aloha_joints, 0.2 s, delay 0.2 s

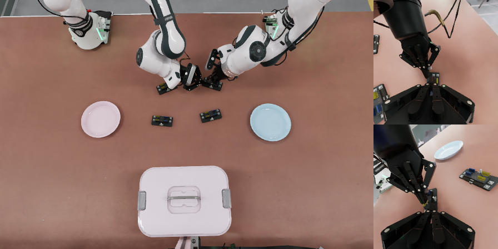R joints -78 -44 137 -120 127 132 -97, 282 80 34, -5 76 -65, 85 -31 -43, 0. L joints 9 27 -56 -145 -18 166 83, 273 111 57, -24 -41 -88, -94 33 10, 3. Camera 869 28 1034, -35 -3 -94, -1 100 -2
[0.165, 0.478, -0.976, -2.526, -0.312, 2.897, 1.447, 0.03, -1.367, -0.767, 2.387, -2.093, 2.211, 2.305, -1.687, 0.00]

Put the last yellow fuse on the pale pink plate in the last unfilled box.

[0.144, 0.496, -0.956, -2.524, -0.301, 2.923, 1.455, 0.00, -1.367, -0.800, 2.395, -2.089, 2.237, 2.298, -1.705, 0.00]
